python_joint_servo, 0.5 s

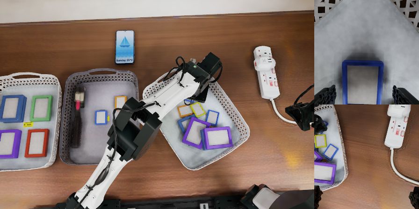R joints -48 77 80 -79 -33 -55, 241 -373 261, 53 23 -82, 24 -96 -11, 88. L joints -45 144 121 -55 -6 -27, 393 -108 23, 22 -7 -97, -29 -96 0, 55. Camera 16 28 905, 36 -1 -93, -4 -100 -1
right.servo_j([-0.836, 1.348, 1.396, -1.386, -0.577, -0.967])
right.gripper.move(0.088)
left.servo_j([-0.785, 2.512, 2.105, -0.962, -0.108, -0.463])
left.gripper.move(0.055)

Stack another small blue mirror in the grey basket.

left.servo_j([-0.782, 2.513, 2.082, -0.946, -0.104, -0.465])
